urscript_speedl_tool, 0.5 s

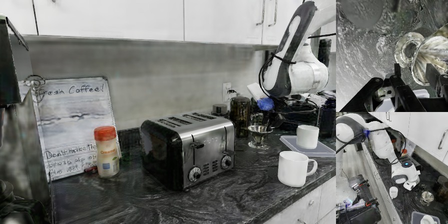R 408 253 828, -2 91 42, -5 -42 91, 42. Camera 375, -1 21 98, 100 3 0

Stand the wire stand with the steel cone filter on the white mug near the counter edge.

speedl(in_tool([0.000, 0.001, 0.000, 0.00, 0.00, 0.00]), a=5)
rq_move(131)
